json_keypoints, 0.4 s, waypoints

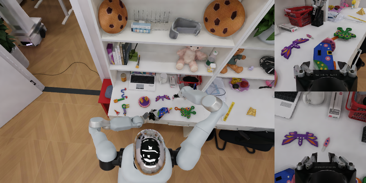R 601 -329 119, 33 7 -94, 20 -98 0, 32. L 453 -164 52, 46 -74 -49, -85 -53 0, 81. Camera -86 42 1442, 49 1 -87, 0 -100 -1
{"right": {"points": [561.9, -337.5, 232.5, 595.9, -303.5, 119.5, 606.2, -354.8, 119.3]}, "left": {"points": [398.1, -74.7, 111.2, 410.3, -190.4, 52.5, 496.4, -136.7, 52.3]}}

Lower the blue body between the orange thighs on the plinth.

{"right": {"points": [561.8, -337.2, 232.5, 595.7, -303.0, 119.4, 606.2, -355.0, 119.2]}, "left": {"points": [427.6, -119.3, 97.8, 440.4, -234.7, 39.1, 525.8, -181.3, 39.0]}}
